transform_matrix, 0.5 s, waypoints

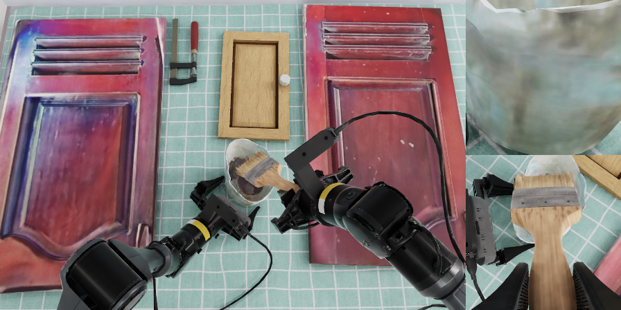R 265 -66 257, 41 31 -86, 60 -80 0, 27. L 313 23 20, 66 -59 -46, -67 -74 0, 99. Camera 87 34 933, 33 0 -94, 0 -100 0
right matrix: 0.686 0.601 0.410 0.265 0.514 -0.799 0.311 -0.066 0.514 -0.003 -0.857 0.257; gripper: 0.027
left matrix: 0.340 -0.667 0.663 0.313 -0.305 -0.745 -0.593 0.023 0.890 -0.001 -0.457 0.020; gripper: 0.099

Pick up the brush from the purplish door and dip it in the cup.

right matrix: 0.687 0.600 0.410 0.265 0.513 -0.800 0.311 -0.066 0.515 -0.004 -0.857 0.257; gripper: 0.022
left matrix: 0.328 -0.669 0.667 0.317 -0.303 -0.743 -0.597 0.019 0.895 -0.007 -0.447 0.024; gripper: 0.095
